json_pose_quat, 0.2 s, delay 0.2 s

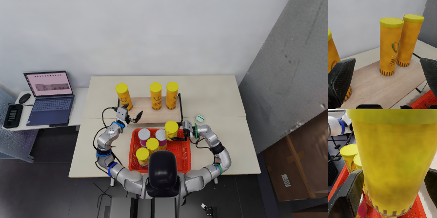R 255 -48 268, 4 98 -19, 100 -4 -1, 66. L 358 145 350, 83 -54 -12, -54 -84 0, 81. Camera -129 11 1174, 50 -2 -86, -3 -100 1
{"right": {"position": [0.255, -0.048, 0.268], "rotation": [0.443, -0.560, -0.531, -0.456], "gripper": 0.066}, "left": {"position": [0.358, 0.145, 0.350], "rotation": [0.188, 0.718, -0.212, 0.635], "gripper": 0.081}}

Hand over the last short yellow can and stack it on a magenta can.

{"right": {"position": [0.201, -0.055, 0.254], "rotation": [0.451, -0.547, -0.536, -0.458], "gripper": 0.054}, "left": {"position": [0.388, 0.182, 0.356], "rotation": [0.149, 0.723, -0.168, 0.653], "gripper": 0.082}}
